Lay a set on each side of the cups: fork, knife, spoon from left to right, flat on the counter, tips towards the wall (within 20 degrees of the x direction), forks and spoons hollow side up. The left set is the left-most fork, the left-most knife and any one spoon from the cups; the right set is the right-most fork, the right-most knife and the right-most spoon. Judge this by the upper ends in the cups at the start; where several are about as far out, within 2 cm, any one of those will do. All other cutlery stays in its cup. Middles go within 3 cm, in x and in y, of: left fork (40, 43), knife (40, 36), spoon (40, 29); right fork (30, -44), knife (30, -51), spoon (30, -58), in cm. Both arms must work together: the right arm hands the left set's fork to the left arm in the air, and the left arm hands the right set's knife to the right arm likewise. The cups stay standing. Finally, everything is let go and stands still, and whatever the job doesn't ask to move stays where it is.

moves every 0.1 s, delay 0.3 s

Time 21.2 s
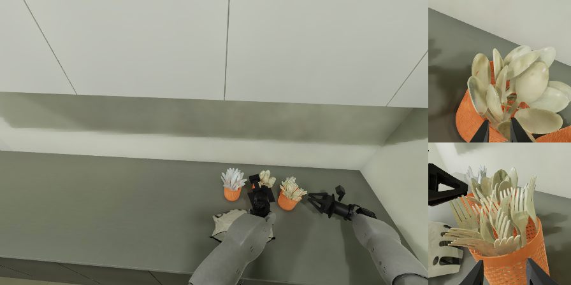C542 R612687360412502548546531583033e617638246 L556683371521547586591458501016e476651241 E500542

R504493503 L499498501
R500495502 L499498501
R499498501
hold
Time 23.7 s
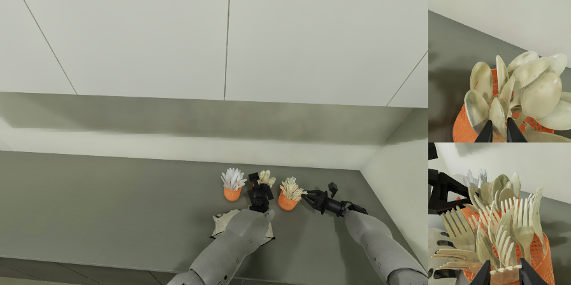C542 R606686364412500547545530584022e617637248 L557686376521546586591458500011e475648248 E500542

L502499499499500500495
L501499499499500500495
L501499500500500499495
L500499500500500500495
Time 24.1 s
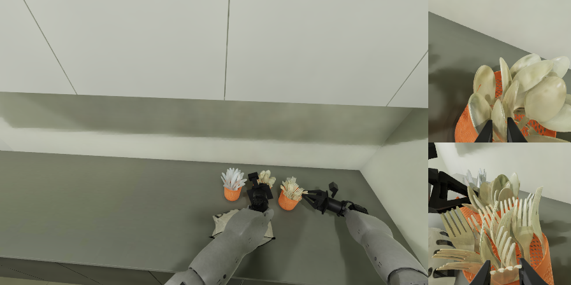C542 R606686364412501548545530584022e617637249 L556686377521546587591458501010e474648249 E500542

L501499499500500500495
L501499499500500500506
hold
R501497500 L499497499
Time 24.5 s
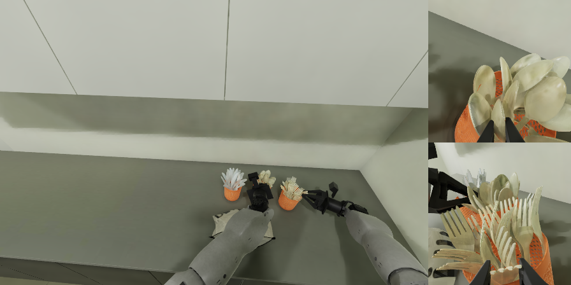C542 R606686364412501548546530584022e617637248 L556686376521546586591458501009e474648249 E500542

R503494500 L498494499
R506490499 L495490499
R508488498 L493485499
R507491498 L493487498
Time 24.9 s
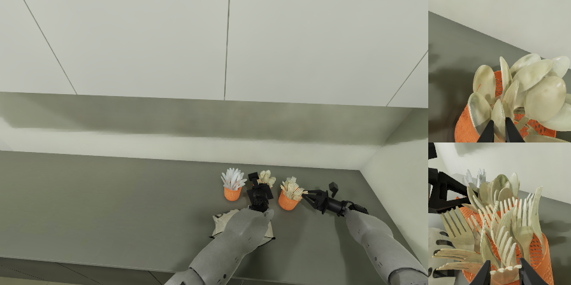C542 R606685364412501548546530584022e618636248 L556686376520546586591458501009e474648249 E500542

R507496496 L495491498e489499502
R503500495 L496496499e492498503
R501503495 L497498501
R500503495 L498496503
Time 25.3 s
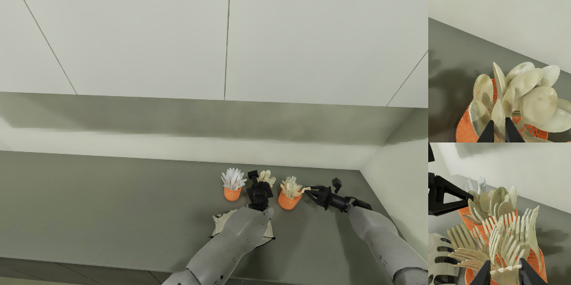C542 R608680366412500547545529584022e619636248 L555682376521546586591458501009e472648248 E500542

R500503496 L499495502
R501503496 L499495502
R501503496 L499496501
R500502496 L499497501
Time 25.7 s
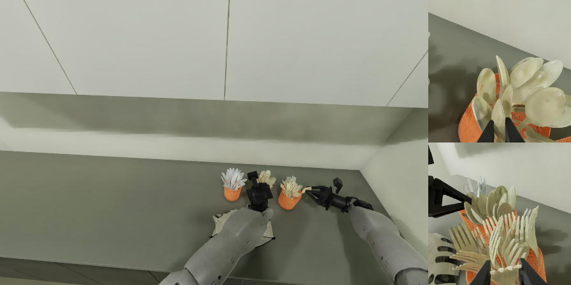C542 R609680366412501547545529584022e620635247 L555683375521547586591458501009e470648249 E500542

R500502497 L499498501
R500501498
hold
R500498501
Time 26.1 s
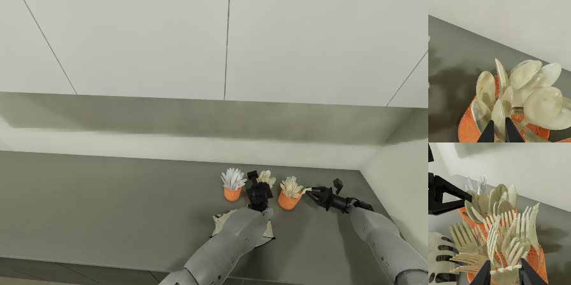C542 R609681365412501548546530584022e620636247 L555682375521546586591458501009e470648249 E500542

R500498501
R500498501
R500498501
R500498501
R500498501
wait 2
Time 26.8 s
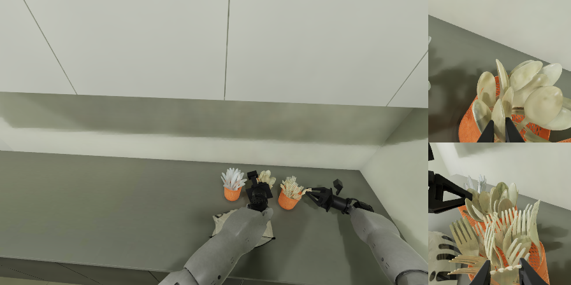C542 R609681365412501548546530584022e620636247 L554682375521546586591458501008e470648249 E500542

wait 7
R502494500 L498494499
R505490500 L496489498
R512479500 L491478497
R519471498 L487471495
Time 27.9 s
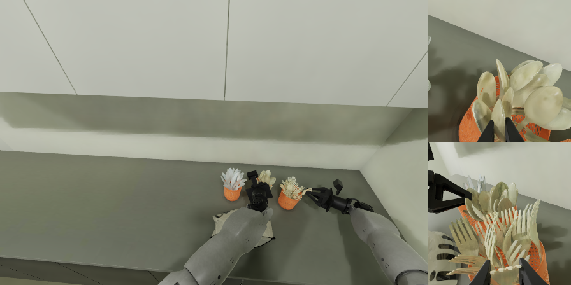C542 R609681364412501548546530584022e620636247 L554682375521546586591458501008e470648249 E500542

R524463497 L484462493
R526458496 L482457492
R525454496498501498500 L480451491499502500500e492504487
R525453496497502497500 L480447491499504500500e495504486
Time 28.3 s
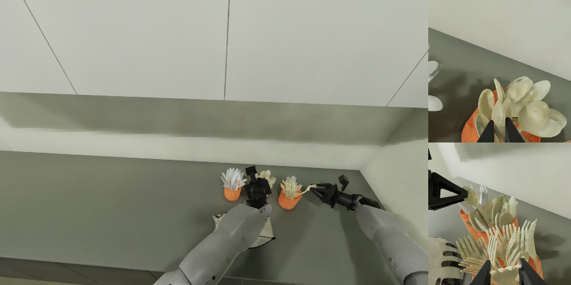C542 R613672365412500547545530584022e624634245 L551672375520546587591458501008e466649248 E500542

R523463495492506492500 L471454490498510504500
R522474494487510487500 L467461488496517507500
R518493488482512483500 L443478494493520512500e443491507
R517506487479514481500 L423488502492519515500e432484512
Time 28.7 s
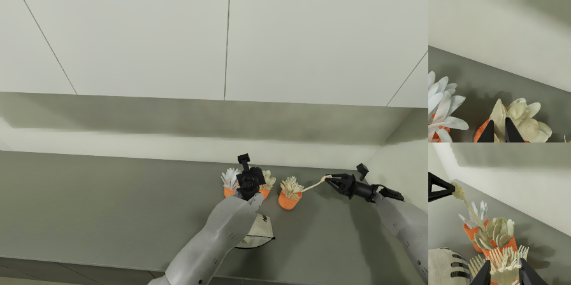C542 R623654366414504550549532581022e634630238 L541653373523547585591459498008e460650246 E500542

R515517486478515481500 L424504498490516516500
R513521486479514481500 L429514493487516517500e426471516
R512525487479514482500 L422519495485512518500e422462519
R512527488479515482500 L415522498484509519500e414447526
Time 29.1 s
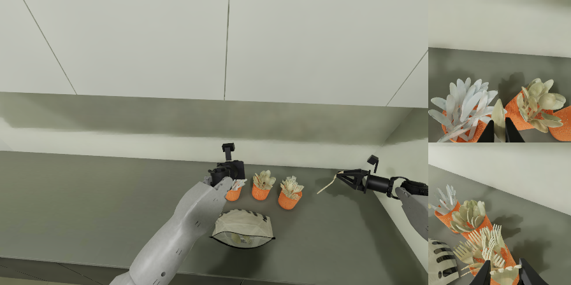C542 R633650365430536562572536560022e644623226 L522645371536559572593471478008e441647249 E500542

R511530489480516482500e503496498 L409528499482505520500e410434530
R510532490480515482500e500498504 L401536499479502521500e409421532
R508537489480514483500 L394544499477497521500e417419531
R511534496482515482500 L387550501475493521500e428421529
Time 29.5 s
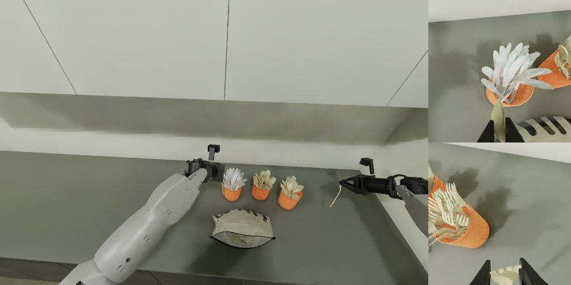C542 R640661361459570559591527531022e648621221 L504651368534574558593482468008e420637254 E500542

R513532498484513484500e529453531 L388556503476489519500e446435522
R523530501485513482500e518465534 L394561503477487517500e463450517
R521528505490510487500e508478530 L417557503483488512500e478467512
R514528508495507492500e500489526 L446545505491491507500e492483508
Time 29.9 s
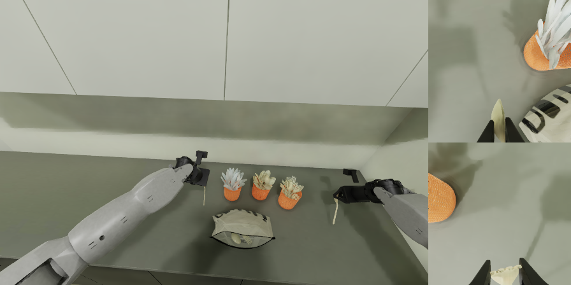C542 R639679355483589543598514510022e651616224 L485664366522588541595490470008e403622261 E500542

R506527515498503497500 L482530508497497502500
R503521522 L506523509
R500518527 L511523516e515496519
R498521526e485504529 L511524520e518493524
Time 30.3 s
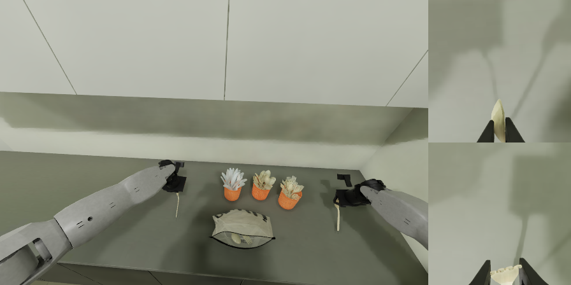C542 R645692355499594533600501499022e654610233 L456685366504597524599500483008e395611266 E500542

R495527520e485503527 L505523524500499499500
R497526519 L504521527501499498500
R499521518 L505527519499500493500e517496517
R498519514 L505530513498500489500e515495516
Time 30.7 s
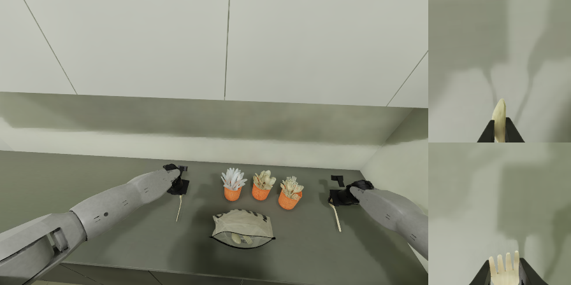C542 R646703362500594533600501498021e648613242 L459696371506597523598498482008e400611271 E500542

R497514509 L499523511497499485500
R497509505 L495516512498499483500
R497502504e500494507 L495513507497499482500
R498497505e503491506 L495512503497499483500
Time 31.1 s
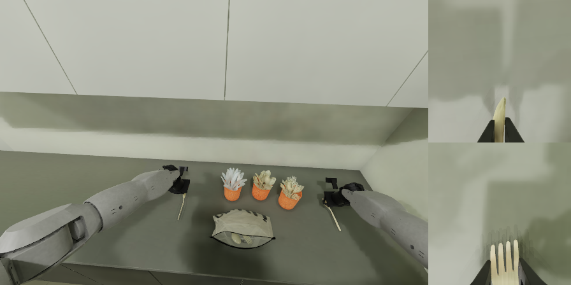C542 R646713367500594534600501498021e643616249 L461706378519596521597485482008e406610277 E500542

R499495504 L500509501497500487500e507497507
R500496503 L501507500498500492500e507496508
R499496503501500500514 L503501502499500496500
R498496503501500500514 L504499502
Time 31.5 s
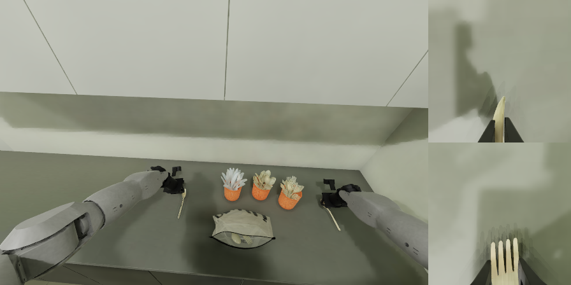C542 R645715367500594534600501498020e642616251 L458711380542589518591460485007e408611278 E500542

R499497502500500500510 L505500500
R499497502e503494503 L504500500
R500497502e503494503 L504500500500500500521
R502496502 L503500500500500500521
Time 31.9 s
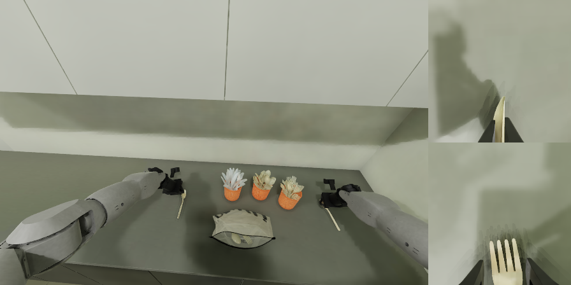C542 R645715367500594534600501498033e642615251 L458712381546587517588456485007e409610280 E500542

R503497501 L502499500500500500514
hold
R500501498
hold
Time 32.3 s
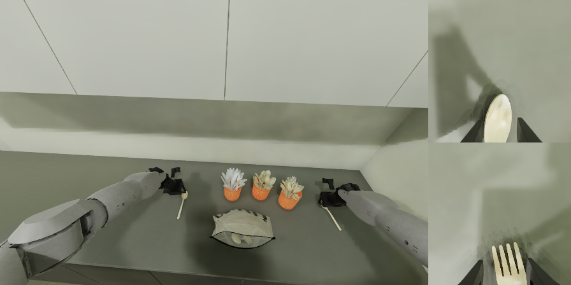C542 R644715368499594534600502498033e642615252 L459712381547587517588455485026e410610280 E500542

hold
hold
hold
hold
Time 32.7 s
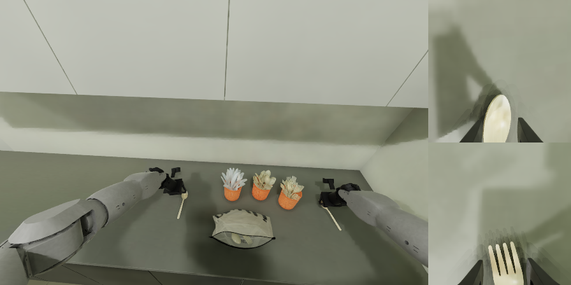C542 R645715368499594534600501498033e642614252 L459712381547587517588456485027e410610280 E500542

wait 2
R499495499 L497498500
R499491498 L495497500
R496477498500498501500 L488493501
R494466496500496502500 L483490503
R485452499500493504495 L481479503504499501500
R478446500500490504495 L483472502507498503500e468480490
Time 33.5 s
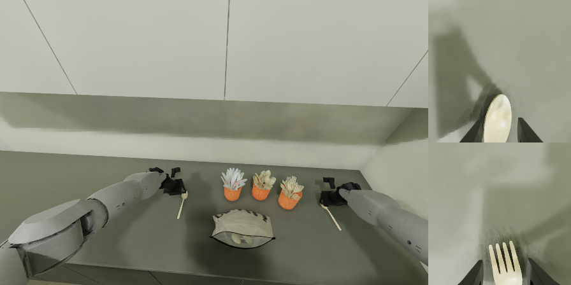C542 R644712368499594534600501499033e644613251 L459712381547587517588455485027e409610280 E500542

R463446503500486506492e519470501 L503466494515497505500e459482478
R454444509501485507494e514470508 L518465490521496508500
R469460510501491504500 L523473489516498504500e475496477
R465463512501491505500 L537481477517497505495
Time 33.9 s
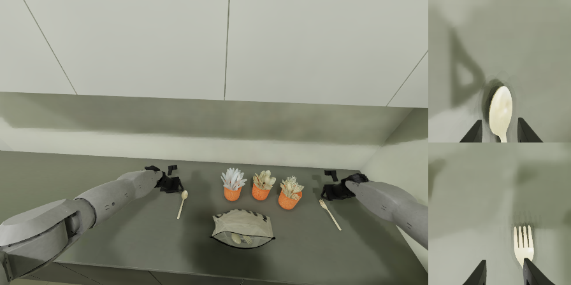C542 R637695367491594533599506509027e651606248 L455705381543587523590459484027e402606277 E500542

R456465509500488505500 L548484473521495508495
R439463510500484507500 L566481468524497507500
R433459516501483508500e493484527 L570485468523497507500
R432469517501483508500e488486532 L572487471523497507500e527535491
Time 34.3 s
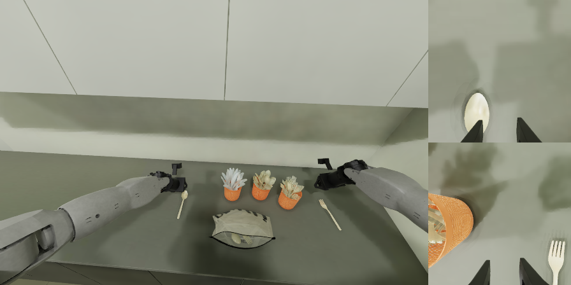C542 R623680371479593531596514524022e654599252 L464695379531581549595475481024e394605270 E500542

R430476517501482508500e483489535 L576487471522497507500e538541493
R437488519502485507500 L577490470522497507500
R447499518502489506500 L581492469522498507500
R469512509500494503500 L580491474522498507500
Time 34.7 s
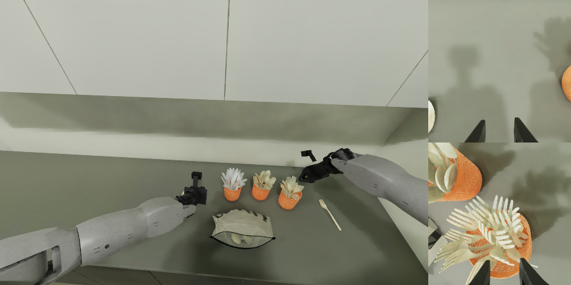C542 R599670374463590524587524544022e651596260 L487688370517563576598495482022e399614266 E500542

R484519503 L578488481525496508500e581566458
R493516503e494497509 L571489490525495508500e591572439
R493513502e495494509 L569494491526493509500e604572427
R495506503 L556506493521493510500e597560435
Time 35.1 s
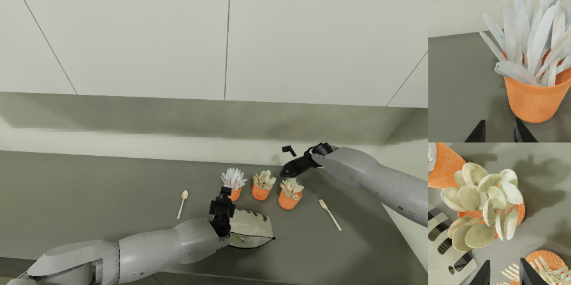C542 R581671379453586519578529555022e644597269 L514684360508539592599511487022e417628265 E500542

R495498506 L549510496517494508500e590547444
R495497504 L540510500511495506500e576534455
R497498501 L526510506506497504500e559523466
R498498500e502489505 L514511506501498502500e540514475
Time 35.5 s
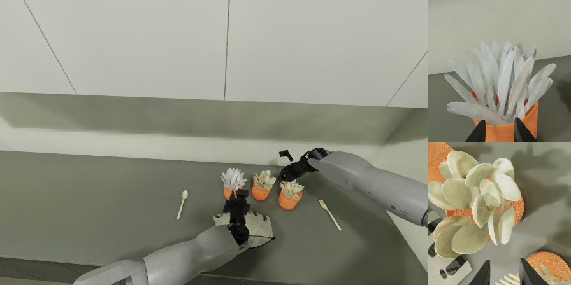C542 R580677379455587519578529555022e642596272 L526679363504519598598518493022e435642256 E500542

Re503487505 L505509503
R500494503 L502505499
R501494504 L497501501e511504485
R500501499 L497500502e510504485
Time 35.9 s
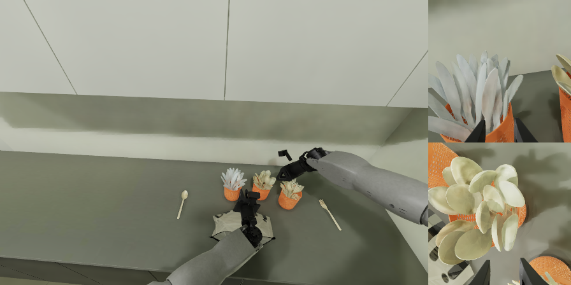C542 R579678379454587518578530555022e642595273 L536681365500511599598521498022e454650245 E500542

R500504496 L499503497
R500502498 L507505493
R500498501 L501501498
R500497501 L498499501
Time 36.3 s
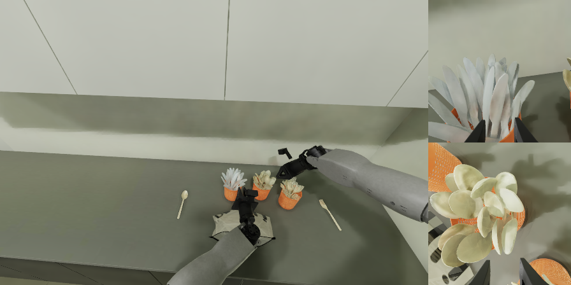C542 R579676380454587519578529556022e642594274 L533681367499510599598522499022e456651242 E500542

L497498502
hold
hold
hold
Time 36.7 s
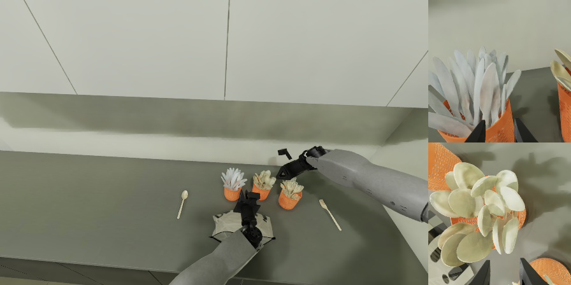C542 R579676380454587519578529556022e642593274 L535682365500511599598522498022e457651241 E500542

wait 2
R501500501 L501500501
R503501501 L502500502
R503503502500501500500 L504500506e517502492
R502505503500502501500 L506499509e523502490
R499507502e497495505 L506501509
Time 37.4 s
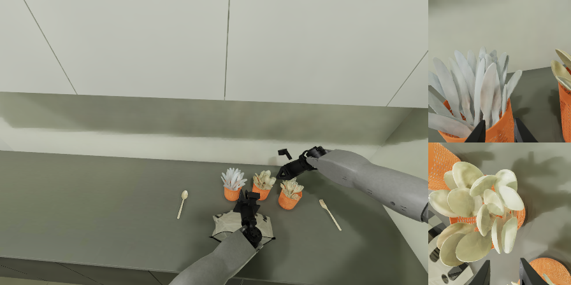C542 R579676380454587519578529555022e642593274 L535682365500512599597522498022e457652241 E500542

R496509500e496494507 L509505507
R496505501 L503502512
R495496506 L501499515e517498501
R497495505 L501495516e518498500
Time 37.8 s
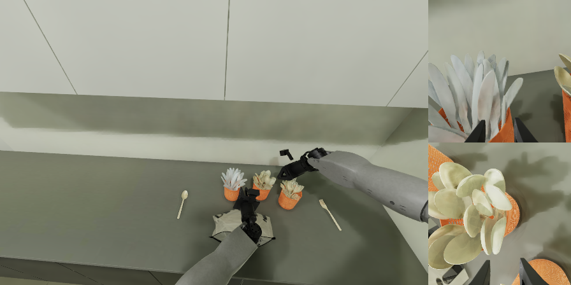C542 R581679380454587520579530554022e642593274 L536683369499512599597522498022e463652239 E500542

R498497502 L504497511
Re501492504 L509502503
R499498500e501491504 L503500504
R500495503 L501496504
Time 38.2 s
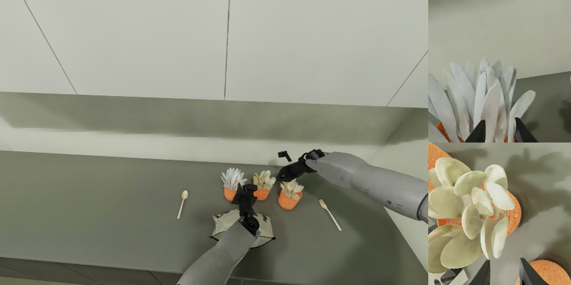C542 R580680381454587520579529554022e641592275 L534683375499511599597523499022e467652241 E500542

R499495503 L502495503e504499499
L502496501501500499495e504499498
R500502498 L502497500501500499495
L502499498500500499492
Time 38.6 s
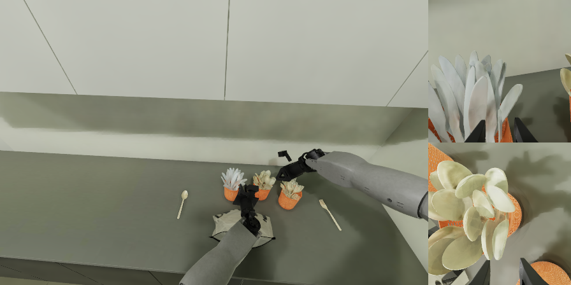C542 R580680381454586520579530554022e641591276 L536685375499512599597523498022e469651241 E500542

L501499499500500500493
L500498500500500500494
L500498501500500500495
L500498500500500500495
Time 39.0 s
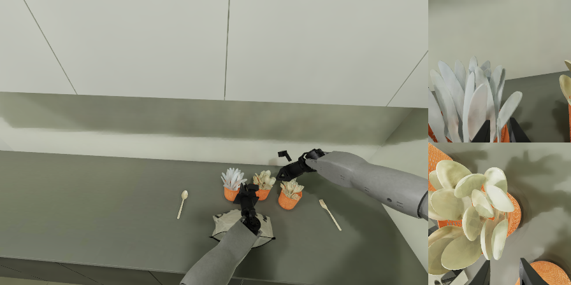C542 R580680381454586520579529554022e641591276 L536684376500512599597522498012e470651241 E500542

L501498500
hold
hold
hold
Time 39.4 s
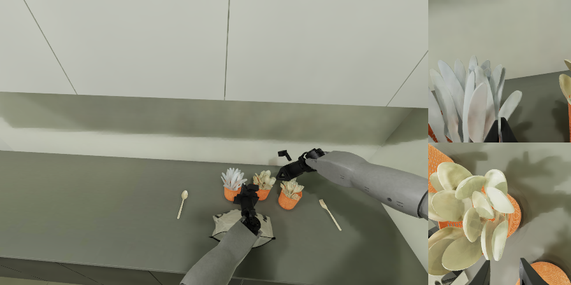C542 R580680382454586520579530554022e641591277 L536684376500512599597522498001e470651241 E500542

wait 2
L500496499
L501494498
L501490496
L501487495
L500488495e502501490
L499492497e504501490
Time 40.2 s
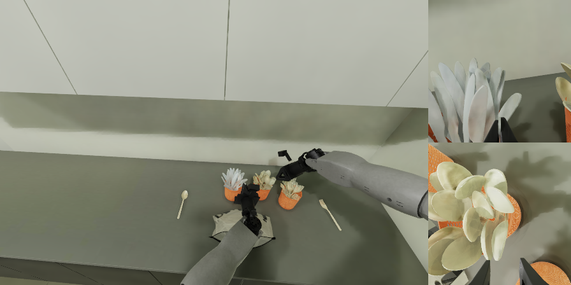C542 R580680382454586520579530554022e641591277 L537683375500512599598522498001e470651240 E500542

L498499497
L501500498
hold
L500498500
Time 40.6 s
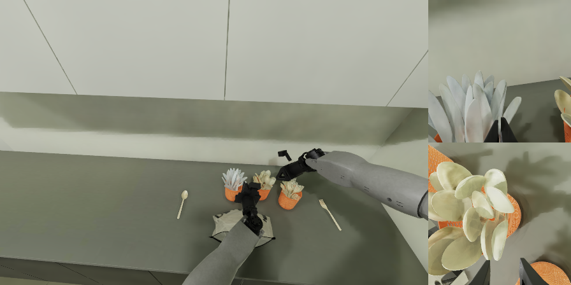C542 R580680382454586520579530554022e641591277 L537679374500511599597522498001e470652238 E500542

hold
hold
hold
hold
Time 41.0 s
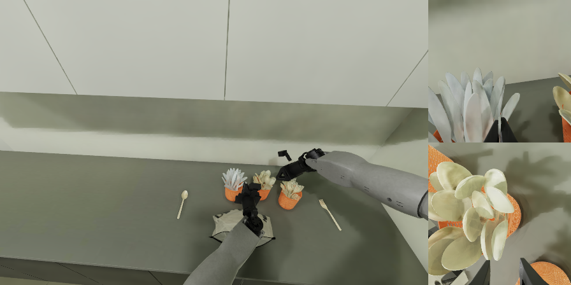C542 R580680382454586520579530554022e641591277 L537679374500511599598522498001e470652237 E500542

hold
R500499501
R499501502
R498502503
R496505503
R494508502
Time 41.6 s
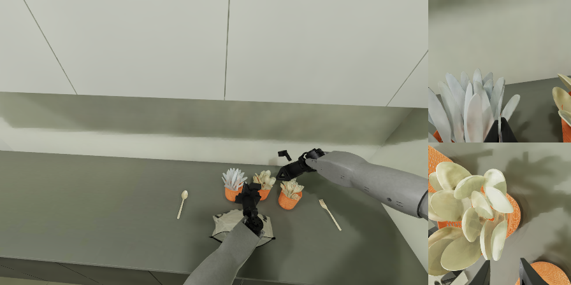C542 R580680382454586520579529554022e641591277 L537679374500511599598522498001e470652237 E500542

R493510501
R492511499
R492510497499500499495
R492510494499500499495
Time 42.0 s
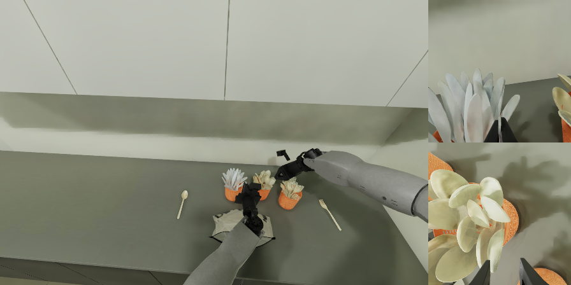C542 R578681384454586521579529554022e639592278 L537679374500511599598522498001e470652237 E500542

R494509492499500500492
R495506491499500500493
R497504492499500500494
R497503493
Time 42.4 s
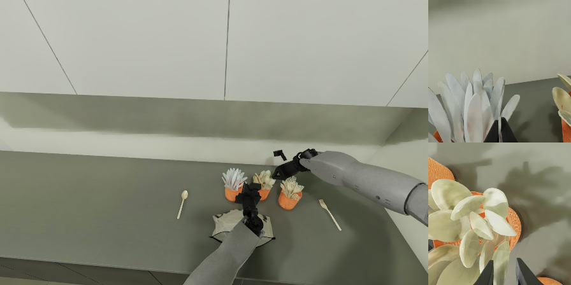C542 R576683385454586522579528554016e637593279 L537679374500511599598522498001e470652237 E500542

R500504495499500500495
R502504496499500500495
R502504496499500500496
R501504496
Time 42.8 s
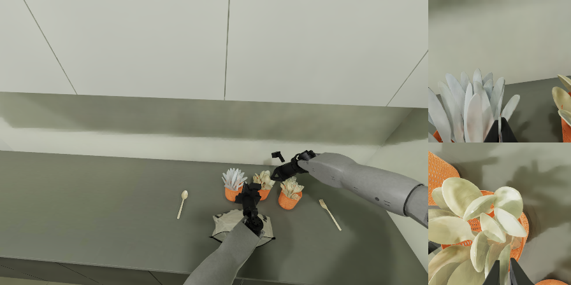C542 R573683383454586521579528555007e637593279 L537679374500511599598522498001e470652237 E500542

R501503496
R501503497499500500506
R501501498
R502499497
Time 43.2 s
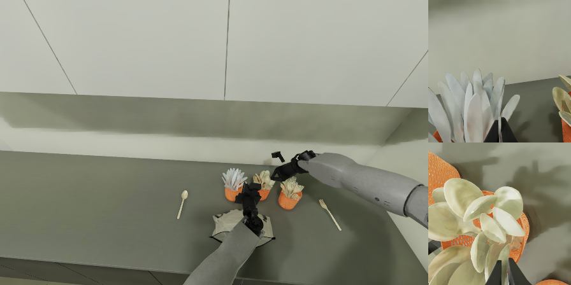C542 R573683383454586521579529555005e637593279 L537679374500511599598522498001e470652237 E500542

R503496497
R506491497
R507487497
R506486500
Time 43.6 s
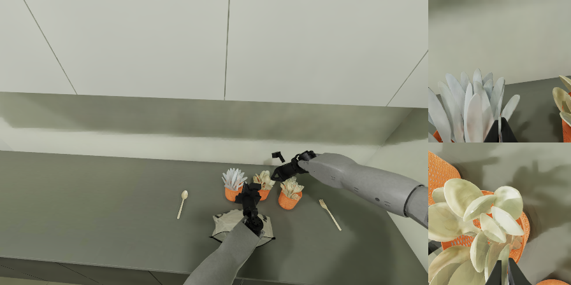C542 R574683383454586521579529554005e637593279 L537679374500511599598522498001e470652237 E500542

R505486502
R502489504
R501491504
R500492505
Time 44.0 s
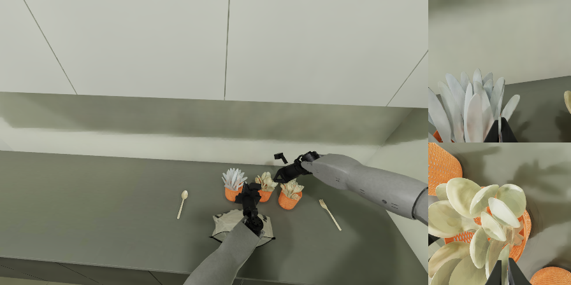C542 R576683380454587519579530554005e640592277 L537679374500511599598522498001e470652237 E500542

R500491505
R500491505
R500492505
R500492505
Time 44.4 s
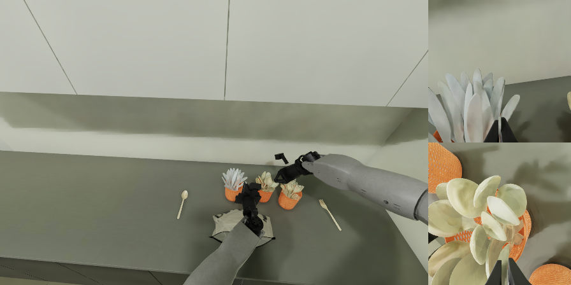C542 R576683379454587519579530554005e640592276 L537679374500511599598522498001e470652237 E500542

R499493504
R499495503
R499497501
hold
hold
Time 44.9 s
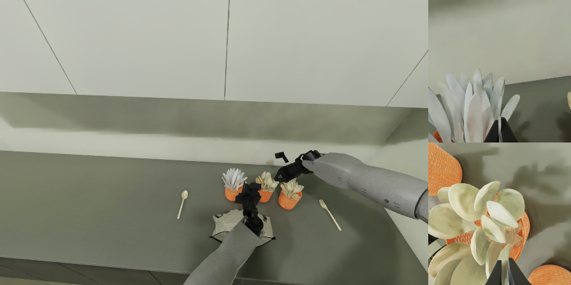C542 R576681380454587520579529554005e640592277 L537679374500511599598522498001e470652237 E500542

hold
R500495498 L501494498
R501491497 L502490497
R502481493 L504478492
R504474490 L505471488
R504463487 L507461484e502503482
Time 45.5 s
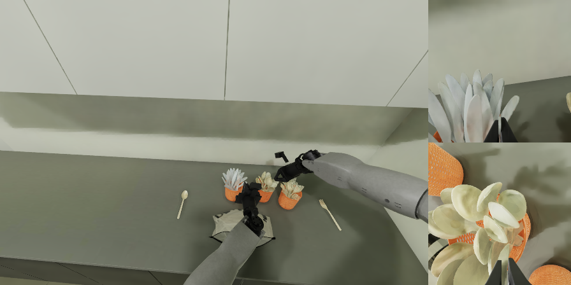C542 R576680380454587520579529554005e641591276 L538678374500511599598522498001e470652237 E500542

R506458486 L507456483e505503480
R505450483e524471485 L508453481499501498500
R505446482e524468484 L513449481499503496500
R510444476 L519457481497511493500
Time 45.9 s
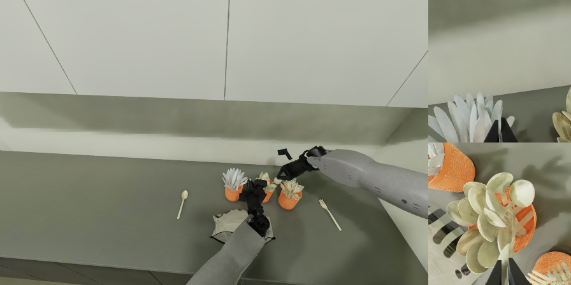C542 R576670376454587520579529554005e647587272 L540666369500511599597523498001e470653233 E500542

R516447470 L523470481494517490500
R530464458501500499500 L528491479491522488500e485501492
R541477451501499498500 L531507478489524487500
R553493449502492494500e529475446 L537519476488525486500
